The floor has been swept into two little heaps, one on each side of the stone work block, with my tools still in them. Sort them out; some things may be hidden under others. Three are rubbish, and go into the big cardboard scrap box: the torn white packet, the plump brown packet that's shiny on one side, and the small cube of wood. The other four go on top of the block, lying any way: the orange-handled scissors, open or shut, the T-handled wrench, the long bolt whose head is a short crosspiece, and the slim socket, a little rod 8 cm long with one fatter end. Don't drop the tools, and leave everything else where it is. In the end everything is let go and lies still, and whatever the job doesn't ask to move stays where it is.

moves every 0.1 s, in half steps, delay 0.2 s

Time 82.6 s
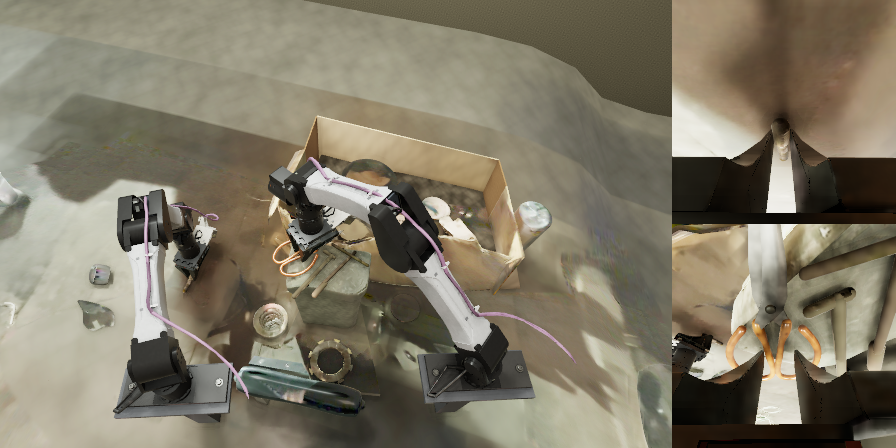C556 R482721374506600497555494416032 L388790394497600499595502469017

R615390498515508508507 L503508492
R649424501516512502513 L505482491
R659452502514512500509 L505456489
R662470494514510498514 L505420489
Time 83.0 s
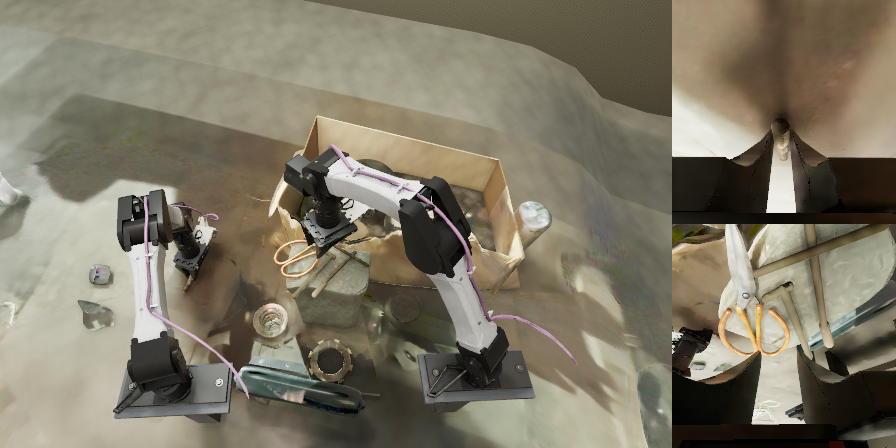C556 R497705370503600501550499414042 L388790394497600499595502469017

R661472490514510498509 L502384500
R659474490517508496514 L495364526510500501490
R659476490517508496509 L491364537514500502490
R659482488517508496514 L495402526510500501490
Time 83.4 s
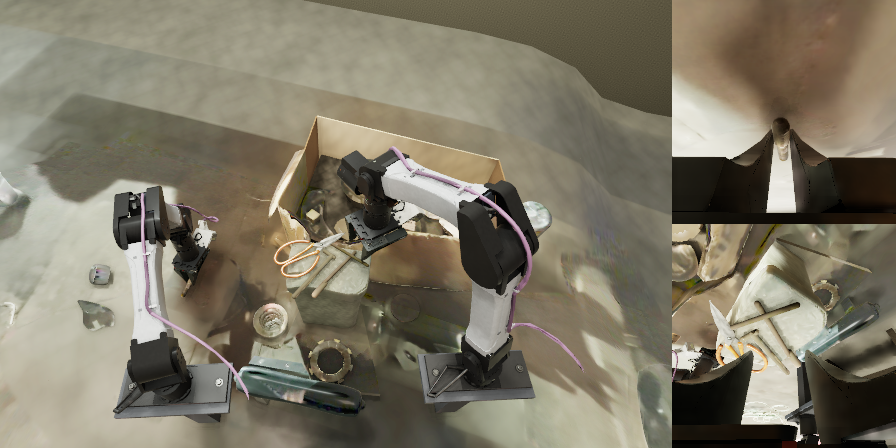C556 R522703368503600506542504409059 L389781389498600494595500469017

R659486486515506496509 L499442508
R659486484515504496514 L502470496
R658490481513502496509 L503474494
R656490477511498495511 L502472498
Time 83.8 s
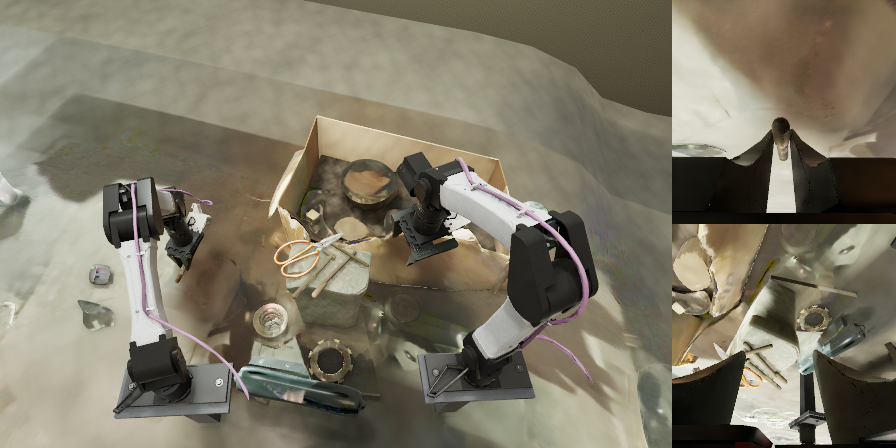C556 R548701366504599512533510406077 L388772393497600498595502469017

R652492475509494495506 L501472506
R644494474508490499500 L498474514
R640494473506486499500 L499482512
R612494474504482500500 L502494502
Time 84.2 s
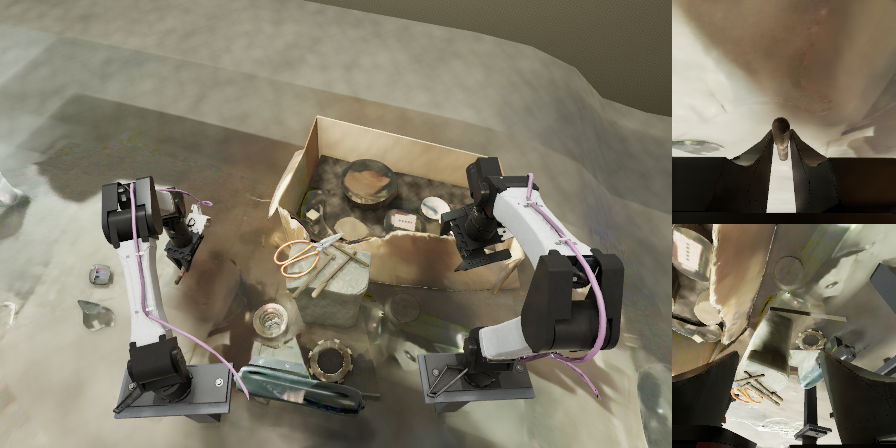C556 R575700363508598517525514404087 L388769393497600498595502469017

R587494479502480500500 L502504496
R548494488504480500500 L503504494
R522492499504484500500 L502504496
R507490505506488501500 L502504496
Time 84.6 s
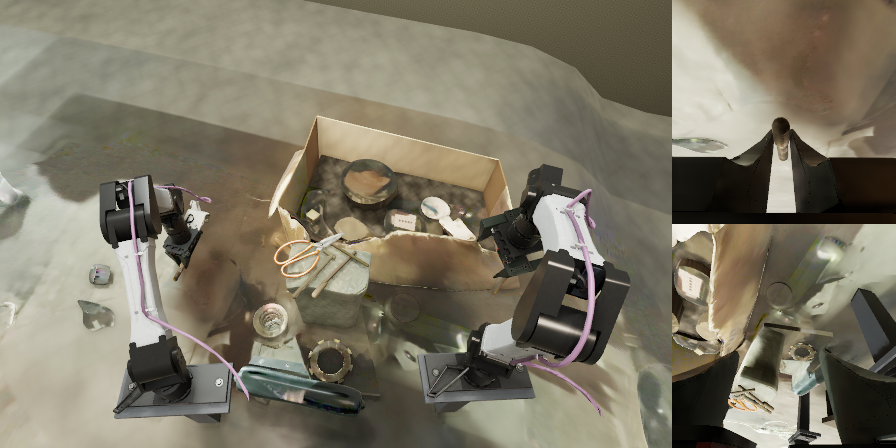C556 R591701359507598516527514405087 L388768393497600499595502469017

R507490507506492501500 L502504498
R507490507504496500500
R507490507
R507490507
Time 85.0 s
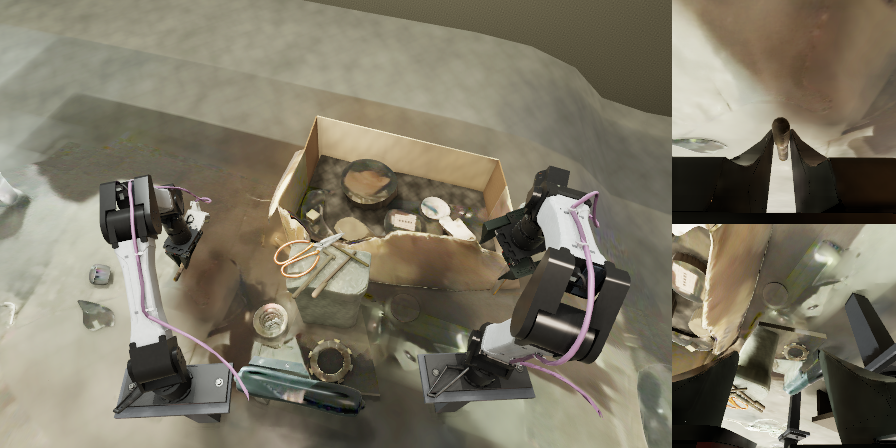C556 R591701359506598517531514406087 L388768393497600499595502469017

R505490509
R505490509
R503494506
hold
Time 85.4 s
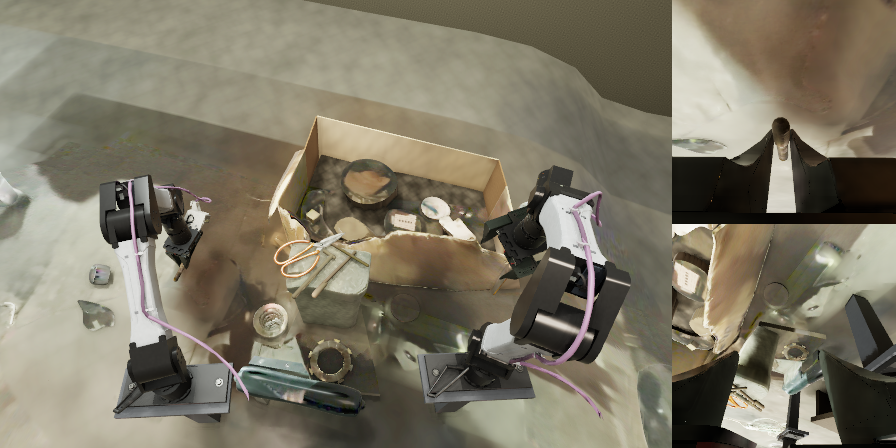C556 R592700360506598518532516407087 L388768393498600499595502469017

hold
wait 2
L517466494500504500490
L532428490500508498490
L560386487502514498490
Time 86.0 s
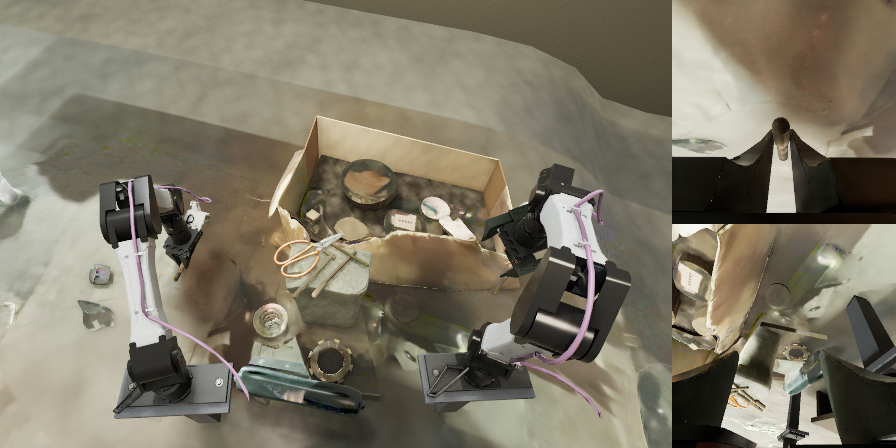C556 R592699360506598519532516407087 L389768392498600498595502469017

L582358506510518501490
L610358508512524500490
L623374497510524499490
L629392480504524499490
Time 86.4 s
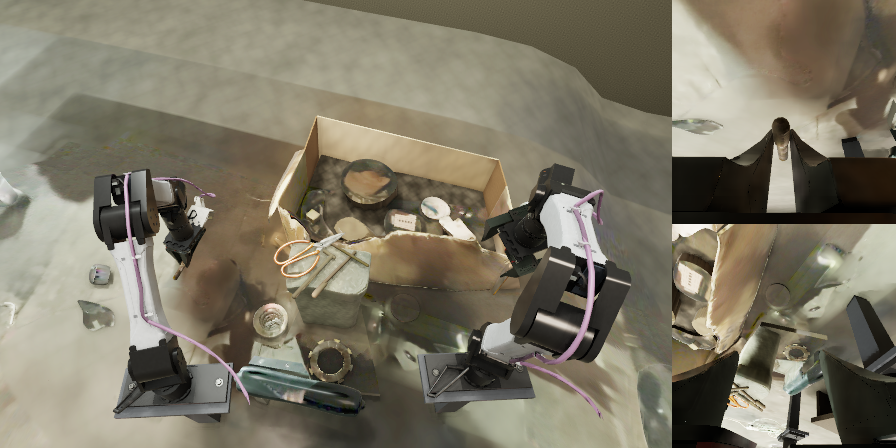C556 R592699360506598519532516407087 L399749388498600497592500461017

L630402472502524498490
L634406472504524497490
L636408475506524497490
L641410471506524497490
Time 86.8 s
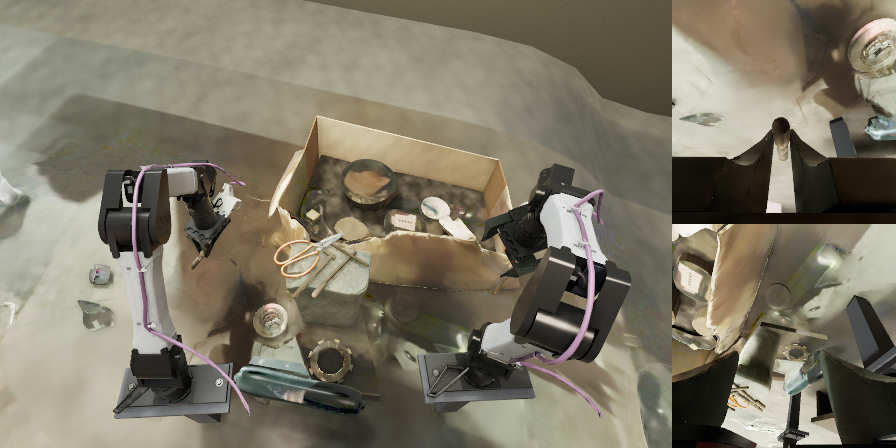C556 R592699360506598519532516407087 L420732384499600497584499446017

L643414470506524497490
L647418472509524495490
L649416482511522493490
L655414487513522494490
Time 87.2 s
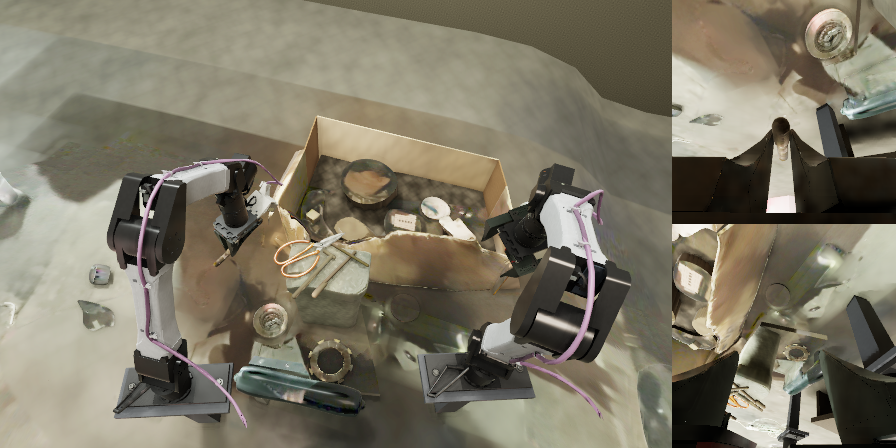C556 R592699360506598519532516407087 L442720375498600495573498432017

L657416485513520492490
L661424482513518492490
L662436478511516493490
L665456472507514495490
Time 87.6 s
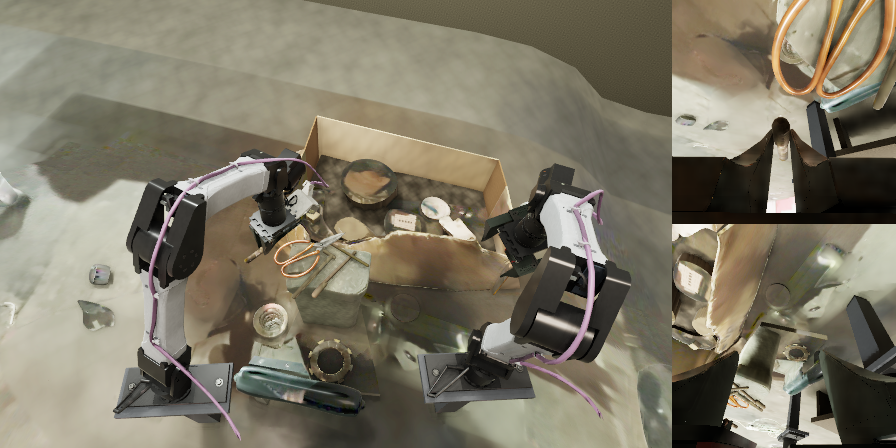C556 R592699360506598519532516407087 L466707371500600499561499421017

L663478466502512498490
L662506464502506498490
L661524466504502499490
L629566470
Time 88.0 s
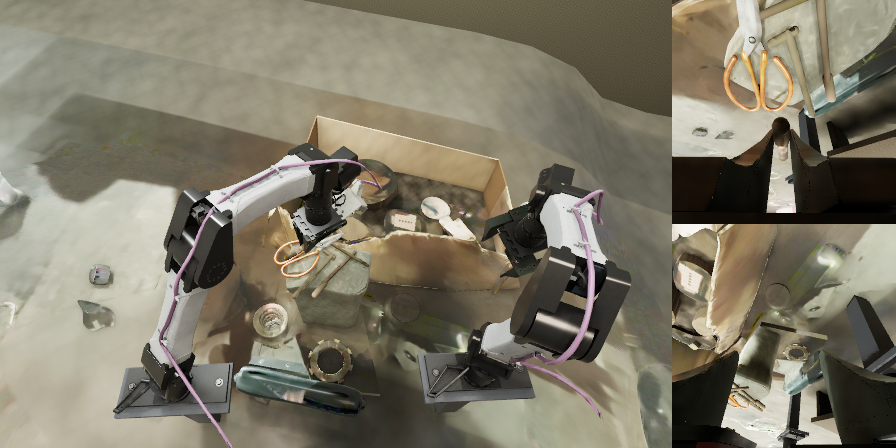C556 R592699360506598519532516407087 L493700366502600501551500414017

L600600476
L554602489502494502490
L529588498502494500490
L509554495
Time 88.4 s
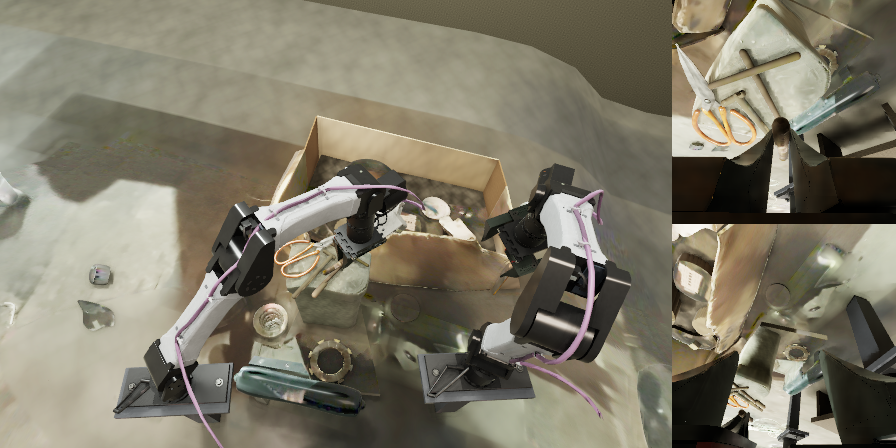C556 R592699360506598519532516407087 L510712361502600501550500414017

L501534492
L503520494
L506516497
L506516497
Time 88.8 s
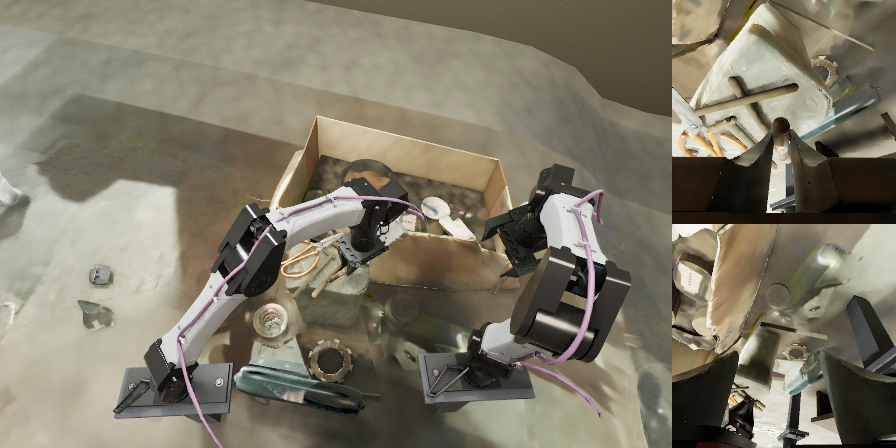C556 R592699360506598519532516407087 L510717361502600501551500414017

L505516495
L503514492
L501512494
L500508498
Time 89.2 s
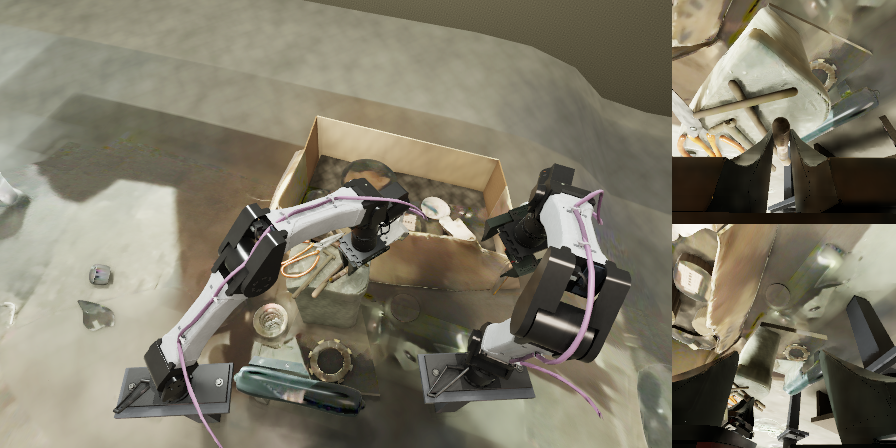C556 R592699360506598519532516407087 L511718361503600501552500415017

hold
hold
hold
hold
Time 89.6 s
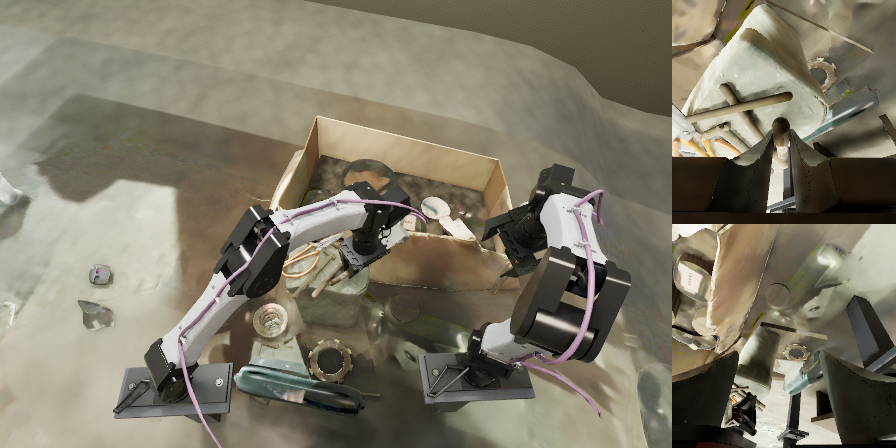C556 R592699360506598519532516407087 L511719360502600501552500415017

L502508502
L506516503
L506522499
L504526497
L502518496
L500508496
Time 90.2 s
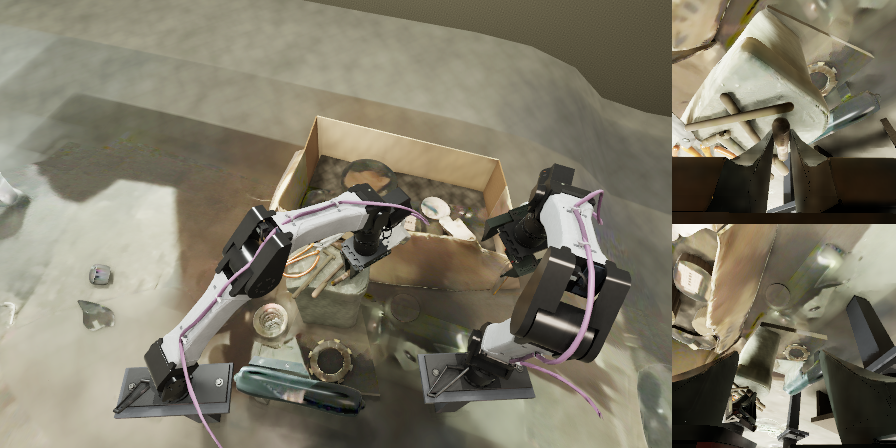C556 R592699360506598519532516407087 L512722361503600502552500415017

L499504496498500502514
L499502496498500502510
L498502498498500502508
L500500498
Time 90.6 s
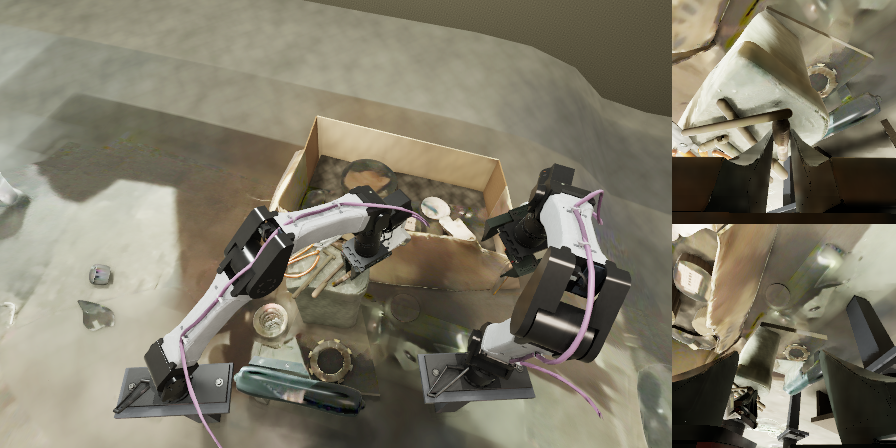C556 R592699360506598519532516407087 L512723361502600502552500415027

L498472498
L498448498
L487412506502492496500
L476388515507484493500
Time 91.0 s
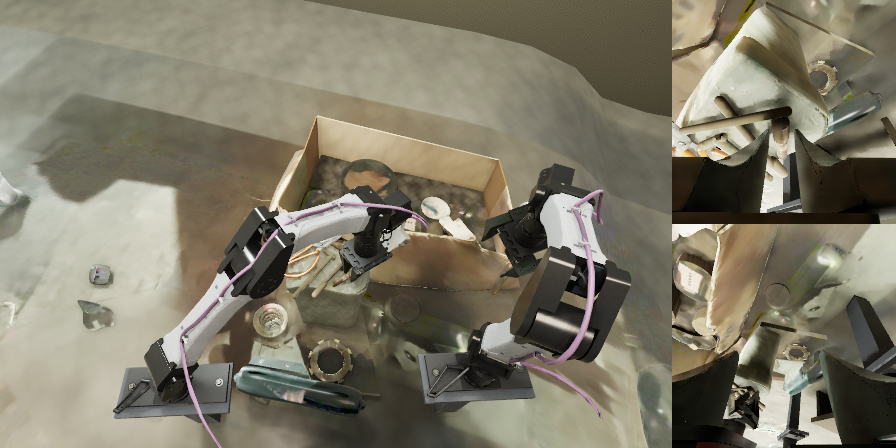C556 R592699360506598519532516407087 L511721360499600500552500415027

L434386526511472491511
L404382542518460486511
L367402550520448486519
L353432550519444490513
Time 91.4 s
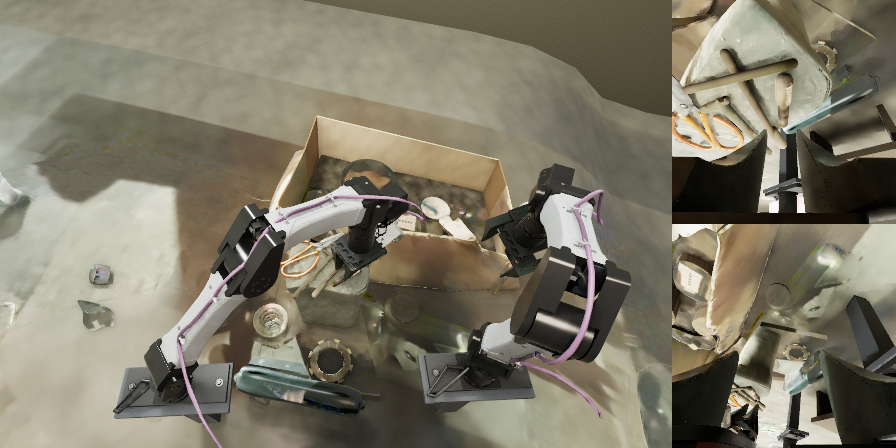C556 R592699360506598519532516407087 L503710359498600500560501420037

L350458540515442494519
L351470534515442494513
L353470532515442492519
L351468532515442492513
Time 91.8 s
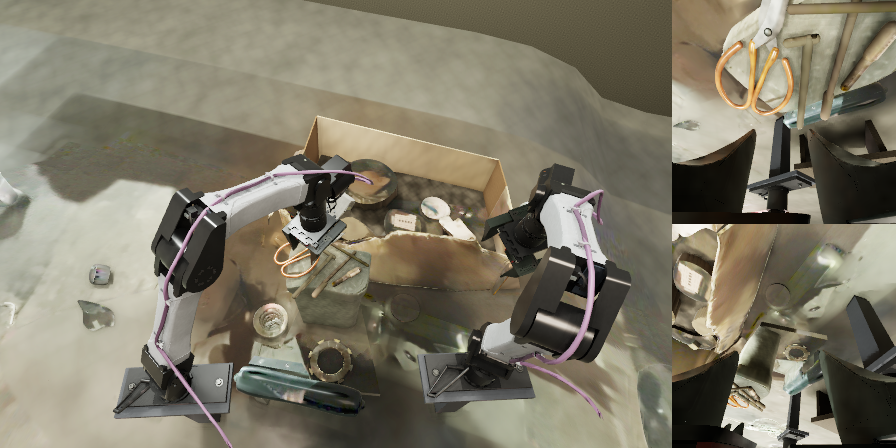C556 R592699360506598519532516407087 L479705367501600508581504442062

L353468534515448490518
L353472532515452492512
L357474530513464492508
L362476527511476493500
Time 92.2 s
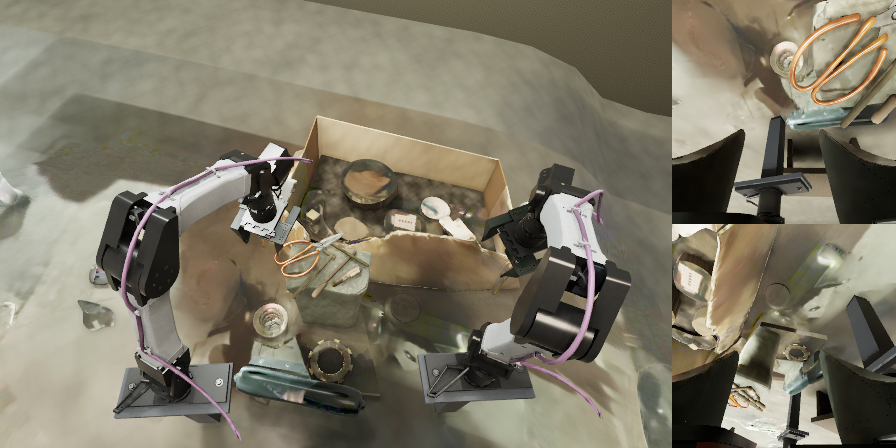C556 R592699360506598519532516407087 L454704372501599514595504470085

L384478522509492495500
L409478515507502495500
L453480508507508495500
L481480504507510495500
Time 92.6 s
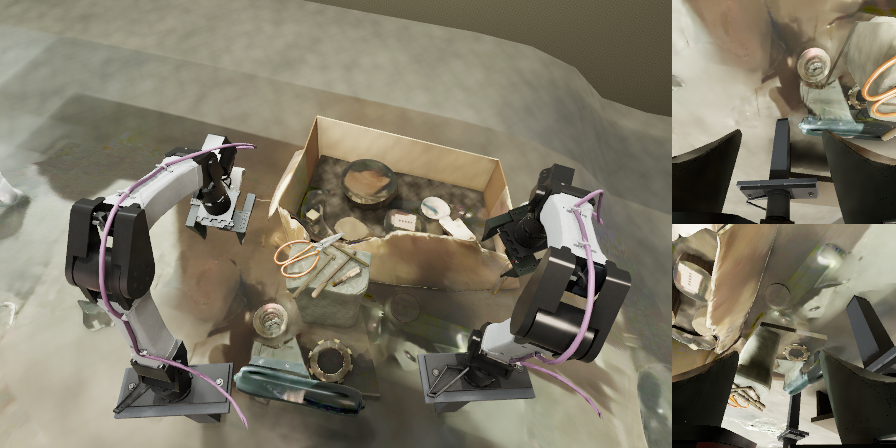C556 R592699360506598519532516407087 L433703377498599516599504485087

L498478502507508495500
L500480500507506493500
L500478500507504493500
L500480500507504495500
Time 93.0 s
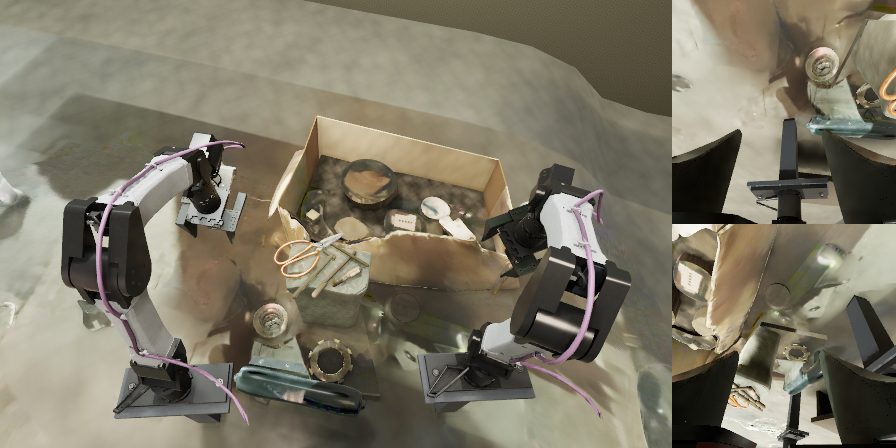C556 R592699360506598519532516407087 L430703377498599516598504483087

L498482500505502495500
L498490500
L498496500
hold
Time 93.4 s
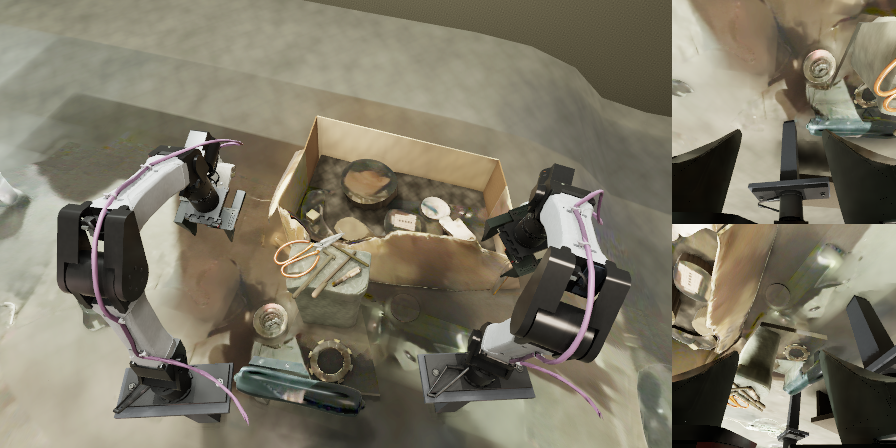C556 R592699360506598519532516407087 L430701377501598519598502481087

hold
hold
hold
hold
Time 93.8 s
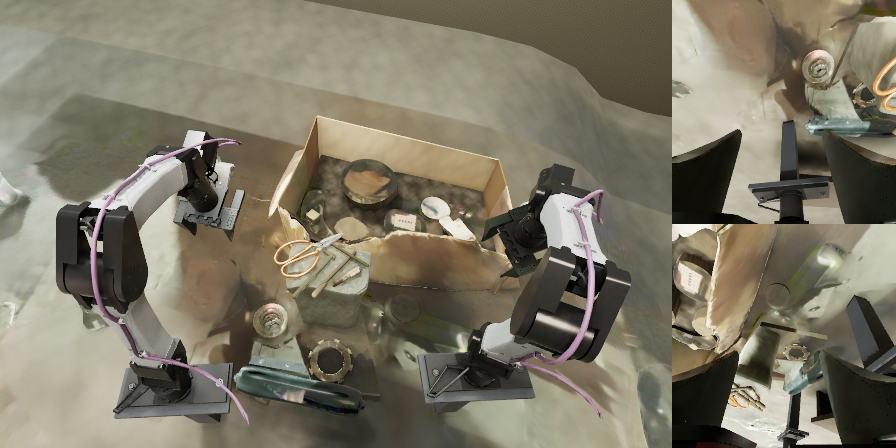C556 R592699360506598519532516407087 L430701377502598519598502481087

hold
hold
hold
hold
hold
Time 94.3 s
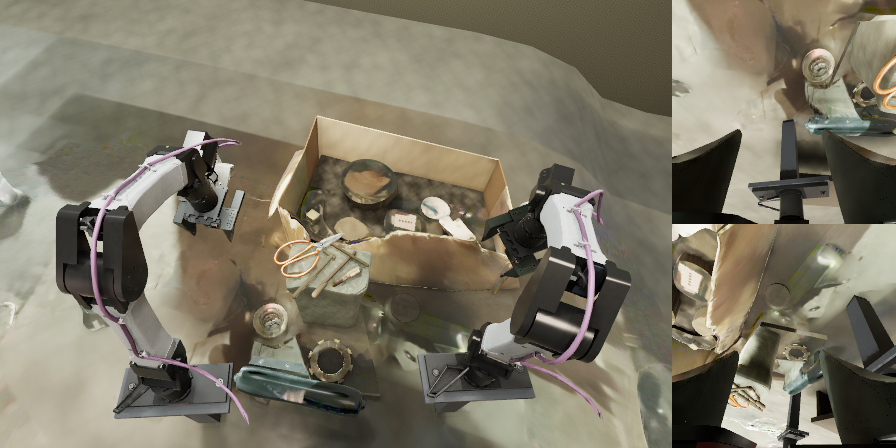C556 R592699360506598519532516407087 L430701377502598518598502481087

hold
hold
hold
hold
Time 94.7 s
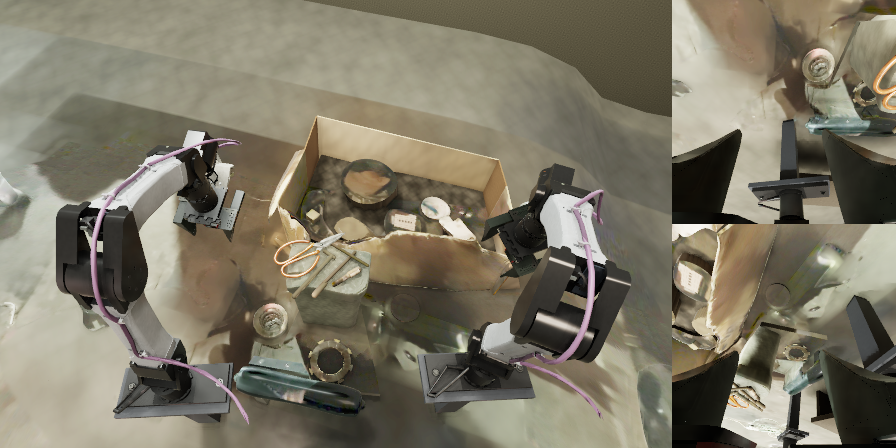C556 R592699360506598519532516407087 L430701377502598518598502481087

done
